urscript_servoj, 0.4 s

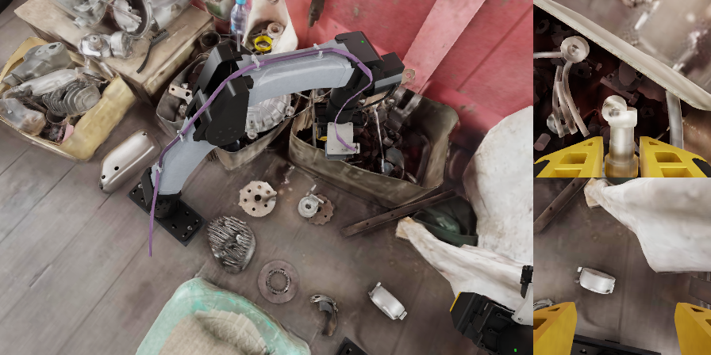R joints -5 52 64 -77 -7 -15, 187 -305 268, 43 9 -90, 21 -98 0, 56. L joints -31 130 121 -82 3 111, 373 81 151, -4 -4 -100, -62 78 0, 19. Camera -9 -28 772, 30 24 -92, 62 -78 0
servoj([-0.0903, 0.9124, 1.1206, -1.3393, -0.1309, -0.2704]) # right
rq_move(100) # right
servoj([-0.5390, 2.2669, 2.1195, -1.4366, 0.0515, 1.9383]) # left
rq_move(202) # left

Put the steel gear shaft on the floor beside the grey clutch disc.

rq_move(98) # right
servoj([-0.5885, 2.1270, 2.1641, -1.5701, 0.1497, 1.7500]) # left
rq_move(255) # left
